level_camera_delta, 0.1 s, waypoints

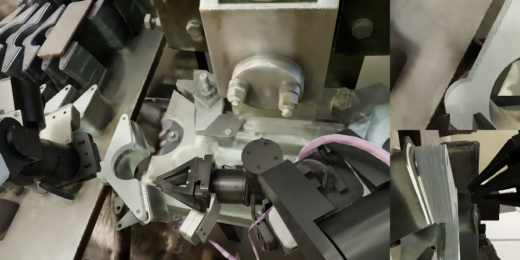R -155 524 240, -99 3 13, -3 -100 5, 25. L -288 500 275, 2 93 38, 96 -12 24, 13. Camera 606, -16 82 54, 98 19 0

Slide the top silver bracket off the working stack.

R498510502503494502499 L500500500500501500499
